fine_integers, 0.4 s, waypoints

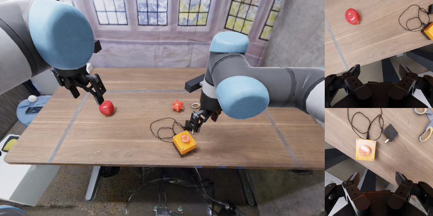R 368 -134 192, -1 0 -100, 57 -82 0, 78. L 384 248 307, 0 0 -100, -34 -94 0, 85. Camera 41 8 630, 68 2 -73, 1 -100 -2
36834,-13357,19187,29974,9380,-196,7829,38385,24829,30655,30915,-5401,58,8475

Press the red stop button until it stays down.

35355,-19180,22368,29955,9382,-88,8457,38378,24809,30649,30918,-5403,62,8492
